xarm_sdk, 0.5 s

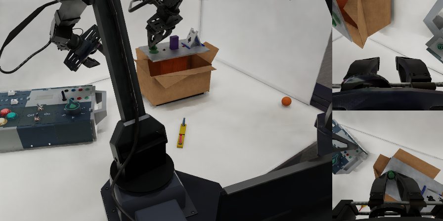R 501 77 219, 43 28 -86, 55 -84 0, 17. L 511 262 188, 52 -56 -65, -4 74 -67, 29. Camera -395 415 586, 76 -33 -56, -39 -92 0
right.set_servo_cartesian([500.7, 77.2, 219.1, -179.9, -31.1, 33.0])
right.set_gripper_position(220)
left.set_servo_cartesian([511.4, 262.1, 187.9, -134.1, 21.4, -156.4])
left.set_gripper_position(366)

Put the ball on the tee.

right.set_servo_cartesian([498.4, 75.6, 210.0, -180.0, -30.1, 33.2])
right.set_gripper_position(428)
left.set_servo_cartesian([511.7, 262.2, 187.8, -134.1, 21.4, -156.3])
left.set_gripper_position(358)
